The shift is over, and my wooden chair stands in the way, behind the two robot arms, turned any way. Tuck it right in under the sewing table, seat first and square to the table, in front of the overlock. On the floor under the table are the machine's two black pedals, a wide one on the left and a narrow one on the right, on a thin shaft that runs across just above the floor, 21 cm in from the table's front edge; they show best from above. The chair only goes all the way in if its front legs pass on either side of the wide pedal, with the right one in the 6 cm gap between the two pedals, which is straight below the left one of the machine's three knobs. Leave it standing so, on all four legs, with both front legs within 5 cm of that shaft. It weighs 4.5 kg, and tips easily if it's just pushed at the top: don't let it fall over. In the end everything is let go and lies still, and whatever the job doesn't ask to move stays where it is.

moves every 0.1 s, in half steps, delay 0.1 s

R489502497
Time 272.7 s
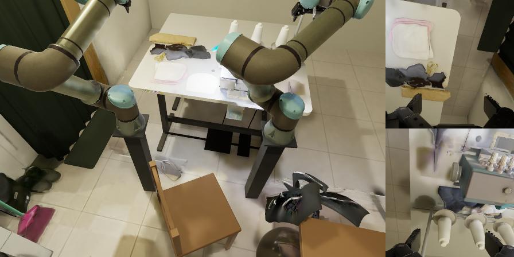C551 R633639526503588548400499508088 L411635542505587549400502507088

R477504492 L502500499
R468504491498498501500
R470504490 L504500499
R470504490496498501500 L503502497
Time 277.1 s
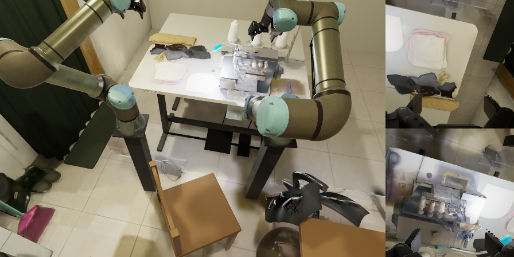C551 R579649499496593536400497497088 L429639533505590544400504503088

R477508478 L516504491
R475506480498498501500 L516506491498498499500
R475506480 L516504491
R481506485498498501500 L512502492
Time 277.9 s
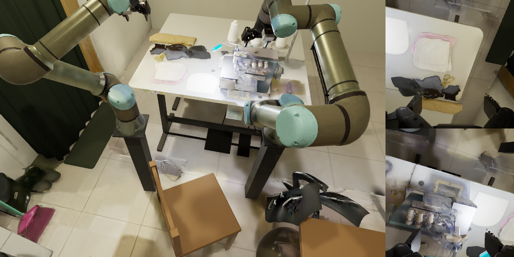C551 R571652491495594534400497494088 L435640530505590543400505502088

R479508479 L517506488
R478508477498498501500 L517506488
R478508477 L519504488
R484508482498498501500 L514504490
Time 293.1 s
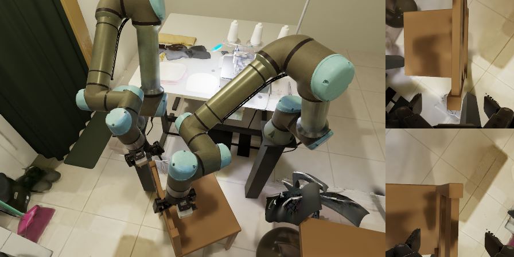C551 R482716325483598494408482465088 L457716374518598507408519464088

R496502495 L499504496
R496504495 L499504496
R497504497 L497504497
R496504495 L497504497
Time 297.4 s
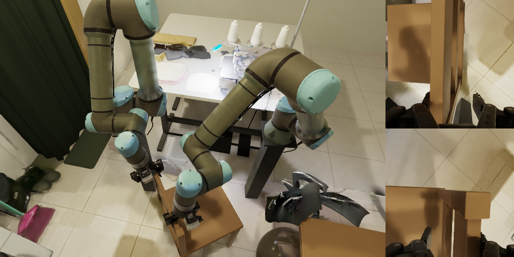C551 R488740323485599492412483456061 L457739369515599507412516456061

R533498513501486498500 L504498493499486502500
R528500510501488498500 L504502493501488502500
R529500512501488498500 L504502493499488502500
R529500514501486498500 L505500494499488502500
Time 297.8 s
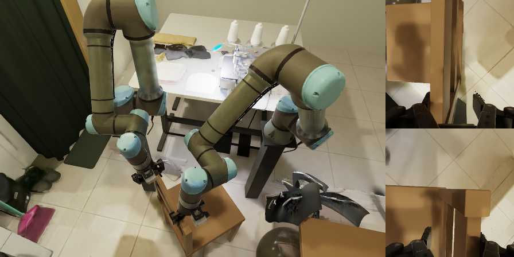C551 R493740325487599492416484449061 L458739368513599508416515449061

R532500517501486498500 L506496492499486502500
R530500516501486498500 L506498492499486502500
R532500517503486497500 L508500491499486502500
R532502515503486497500 L506502492497486503500
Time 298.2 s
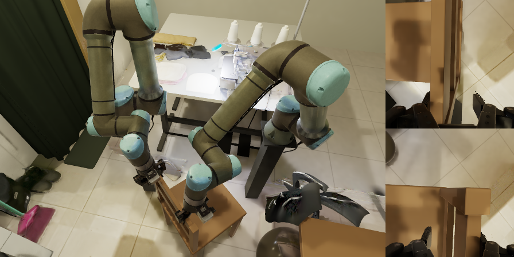C551 R498740327489599491421486441061 L460739367511599508420514441061

R531502518503488497500 L508500491499486502500
R531502518501488498500 L508498493499486502500
R531500520501486498500 L510496493499486502500
R531498520501486498500 L510498493499486502500
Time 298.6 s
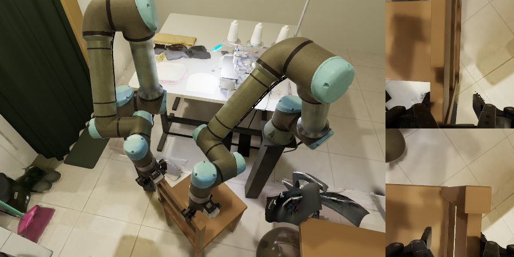C551 R504740330491599492426487434061 L461739366509599508426512434061

R529498520501486498500 L510500493499486502500
R529498520501488498500 L509502495498488501500
R522500516501492498500 L507500496498492501500
R522500516501492498500 L507500496498492501500
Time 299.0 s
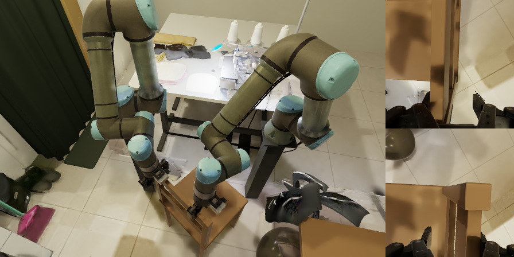C551 R509739333492599492431489429061 L463739365508599508431511429061

R522502518501490498500 L509500495499488502500
R528502523503486497500 L513500496499486502500
R528500523504486499500 L513500494497486503500
R530498524504488499500 L513500494498488501500
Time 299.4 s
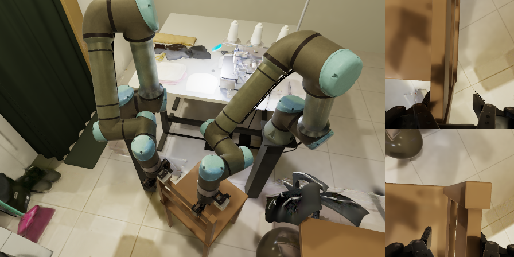C551 R512740336494600492436490423061 L465739365506600508436510424061

R530498524502488499500 L513500494498488501500
R524500518501490498500 L511500495498490501500
R520500519501490498500 L511500497499490502500
R523500520501490498500 L511500497498488501500
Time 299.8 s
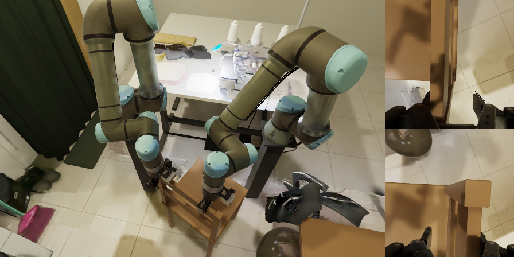C551 R517739339495600493442491419061 L467739364505600507442508419061

R527502527502488499500 L515500495498488501500
R527500527502488499500 L515500495496488501500
R527498525504488499500 L515498495497488503500
R527498525503488497500 L515498495499488502500
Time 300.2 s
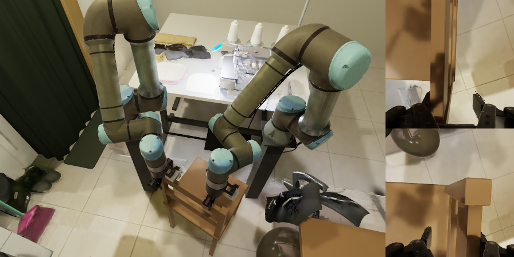C551 R522739343496600493448492415061 L470739364503600506448507415061

R523500522502490499500 L513500496498488501500
R522502525502490499500 L514502498498490501500
R522502525502490499500 L514500498498488501500
R523502528503488497500 L516500499498488501500
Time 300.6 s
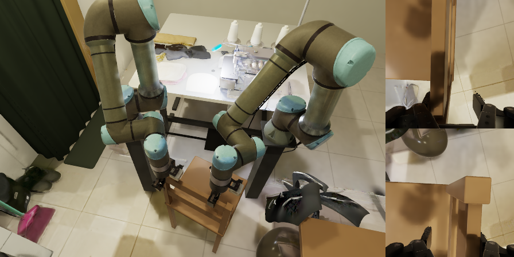C551 R525739346497600494454493411061 L473739364502600505454506411061

R525500528503488497500 L516500499498488501500
R525498528504488499500 L518500499498488501500
R525498528502488499500 L516500499498488501500
R522500525502490499500 L514500498498490501500
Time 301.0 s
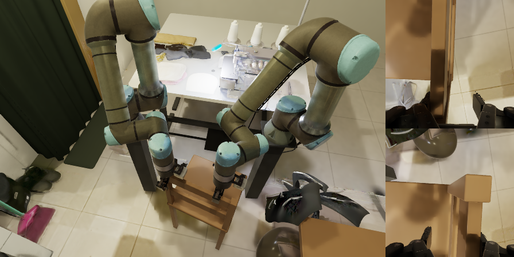C551 R530739351498600496461495408061 L476739364502600505461505408061

R520500525502490499500 L514500498498490501500
R522500525502490499500 L516500499498490501500
R523500528502488499500 L519498501498488501500
R523498528502490499500 L519500501496488501500
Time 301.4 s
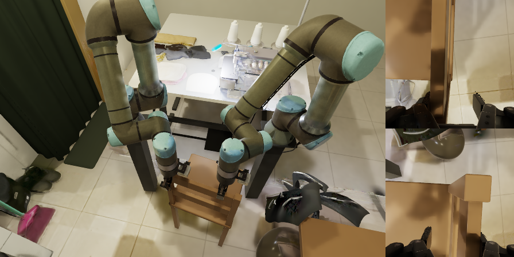C551 R534739355499600496468496405061 L479739365501600503467504406060

R521500529504490499500 L519500501498488501500
R521500529504490499500 L517502501498488501500
R518502526502490499500 L515500500498490501500
R518500524502492499500 L515500500498492501500
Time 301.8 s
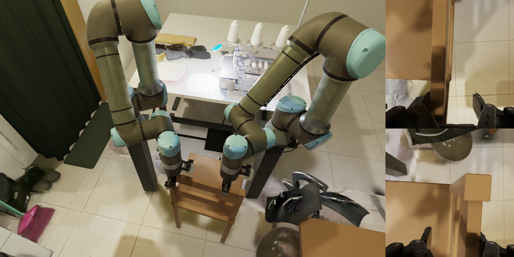C551 R537739359499600497474497403061 L482739365501600502475502403061

R517500522502492499500 L512500498498494501500
R514500519502494499500 L512502498498494501500
R511500515502496499500 L508500500
R504486499 L507488508
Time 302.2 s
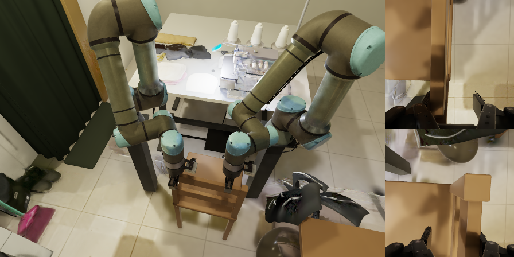C551 R539739362499600498478498402061 L484739365500600501478501402061

R498472486 L508472519
R495432485500500500527 L505434515500498500528
R498404492500500500527 L502406508500498500528
R531390493500500500526 L494392466500500500527
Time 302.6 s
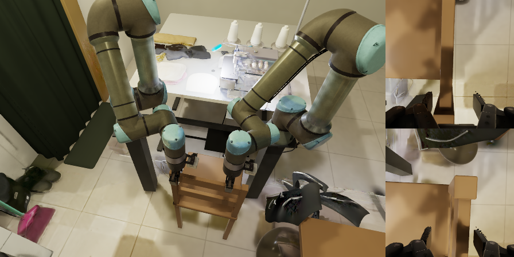C551 R539729361500600499478499402075 L485729368500600502479502402073

R563398487500500500513 L487398437500500500514
R587404482 L482404413
R587406482 L482406413
R555442488 L489442445
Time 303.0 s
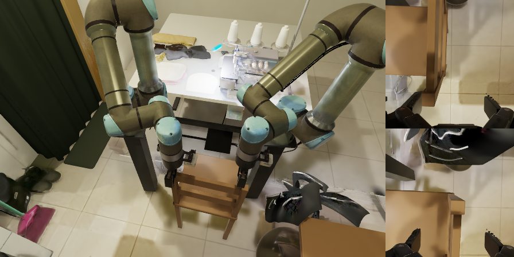C551 R552711358500600499478499402087 L482710355500600502479502402088

R522476496 L495480476
R498502501 L500506500
L500506500
R500500500 L500500500
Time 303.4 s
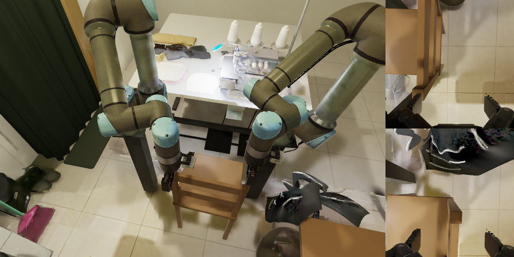C551 R555708357500600499478499402087 L482708352500600501479501402088

hold
hold
hold
hold
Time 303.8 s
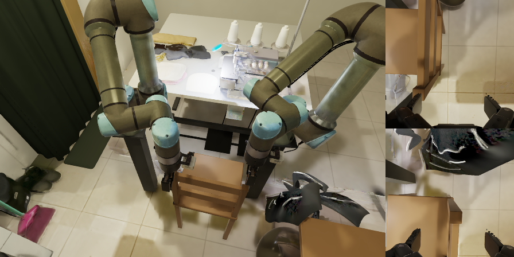C551 R555708357500600499478499402087 L482707352500600502479502402088

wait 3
L501504498
L508512491504506499500
L516526483508514498500
L527542477512524498500
L533560471516530499500
L541574464518536499500
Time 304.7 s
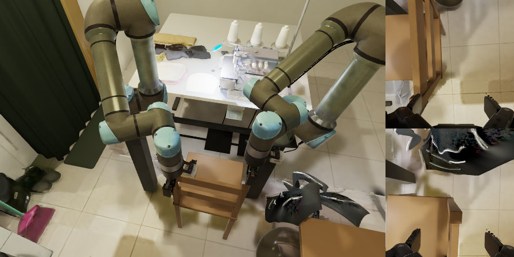C551 R555708357500600499478499402087 L486714348501600508467508406088

L547590463523540499500
L552604463526546503500
L552620465528550504500
L554636471530554508500
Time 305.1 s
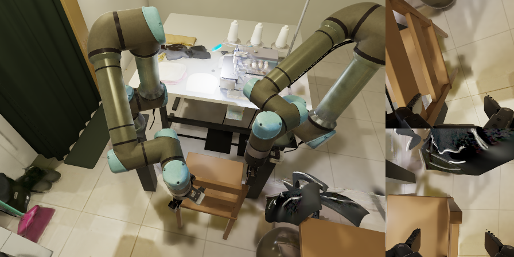C551 R555708357500600499478499402087 L495732340505597522442521422088

L554650477532554509500
L554660486533556513500
L549668498534556515500
L547674509535556519500
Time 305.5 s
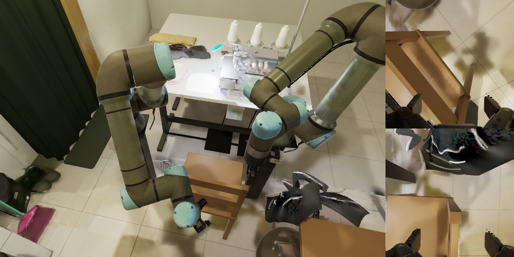C551 R555708357500600499478499402087 L504760337509591539417528452088

L543678518535554521500
L538676528536552523500
L531670539534550523500
L525660547532546524500
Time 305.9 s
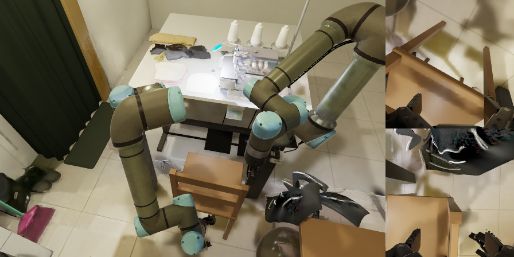C551 R555708357500600499478499402087 L511792341513582555403522489088

L520650552528542525500
L518634553526536523500
L513616550523530520500
L509592543520524517500
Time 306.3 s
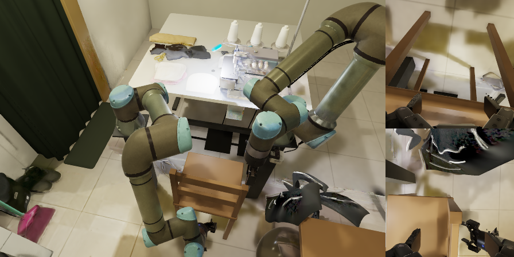C551 R555708357500600499478499402087 L515818350516574565402507516088

L505568536514518512500
L501542525509510508500
L500520515505504503500
L502506506
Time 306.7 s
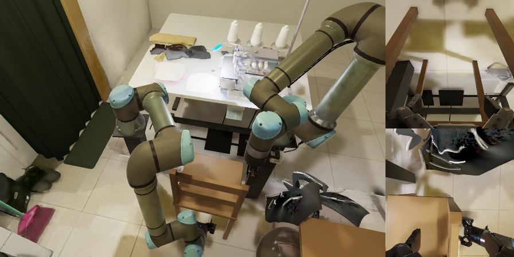C551 R555708357500600499478499402087 L515827354517571568403500524088

L501502504
L501502502
L499504504
L499504504
hold
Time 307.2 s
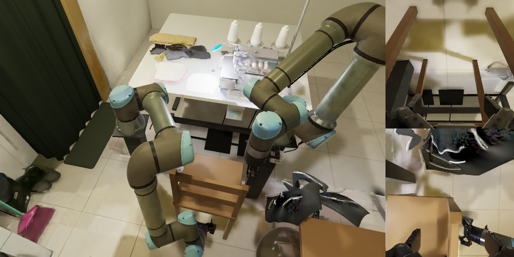C551 R555708357500600499478499402087 L515827354517571569403500524088

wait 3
L503500510
L506502521
L509504529
L509502524
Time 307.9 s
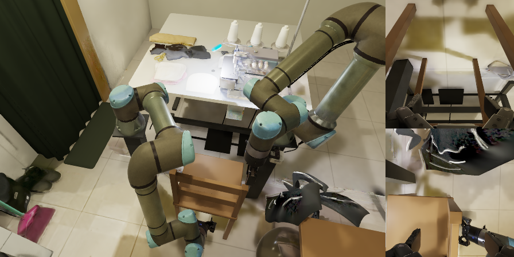C551 R555708357500600499478499402087 L516828358517570569403500524088

L509502522
L509502522
L507498517
L505494511
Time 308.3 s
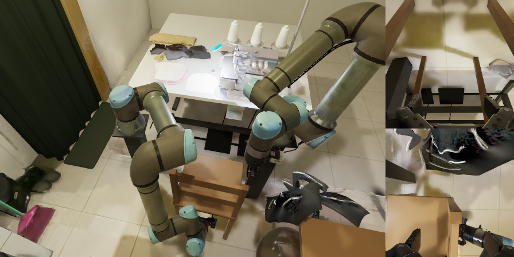C551 R555708357500600499478499402087 L517829363517570569403500524088

L504494505
L504496507
L503496511
L505496515
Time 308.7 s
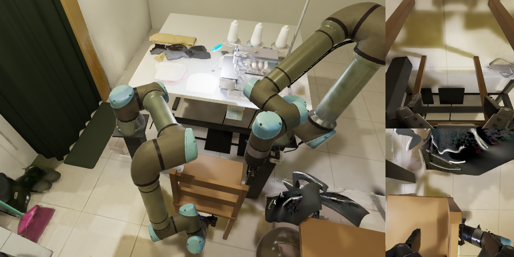C551 R555708357500600499478499402087 L517828364517570569403500524088

L506496519
L506498521
L508496525
L507496523
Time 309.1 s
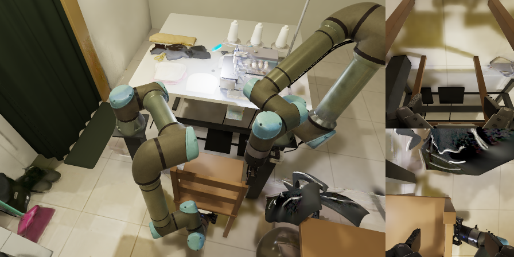C551 R555708357500600499478499402087 L518829368517570569403500524088

L507494523
L507496523
L508498525
L508498525498498501500
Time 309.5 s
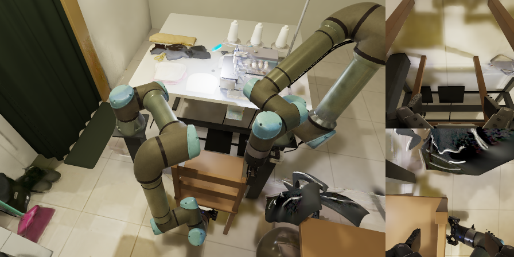C551 R555708357500600499478499402087 L519829372517570569403500524088

L506498525
L505498524
L505498515
L505498515
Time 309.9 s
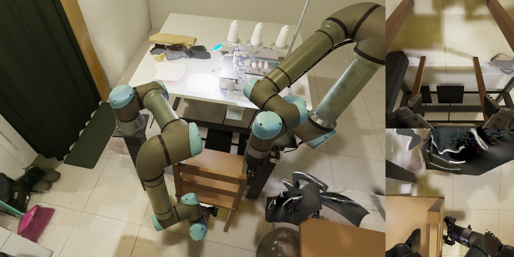C551 R555708357500600499478499402087 L520829377516571568403500523088

L505498515
L505498517
L505498515
L505498515
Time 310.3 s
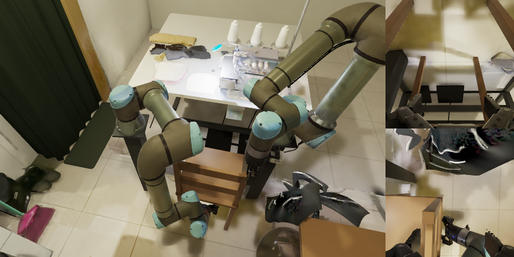C551 R555708357500600499478499402087 L520829379516571568403500523088

L505498515
L506498513
L505498509
L504498507
